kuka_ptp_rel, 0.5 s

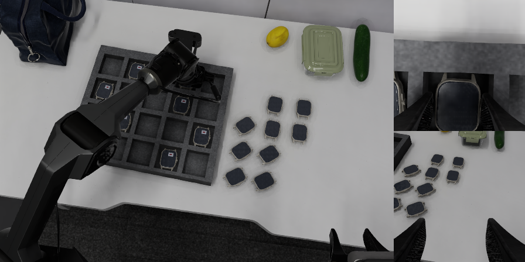R joints -4 4 -26 4 60 -7, 118 -294 241, 84 8 -54, 12 -99 4, 47. L joints -31 143 -122 11 57 -32, 497 49 38, 31 -1 -95, -7 -100 -2, 38. Camera 16 -40 936, 35 5 -93, 13 -99 0

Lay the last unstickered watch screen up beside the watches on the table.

R: GRIP(48.0)
L: PTP_REL {A1 -0.22, A2 -1.10, A3 -7.56, A4 -0.99, A5 8.56, A6 2.16}
L: GRIP(25.4)
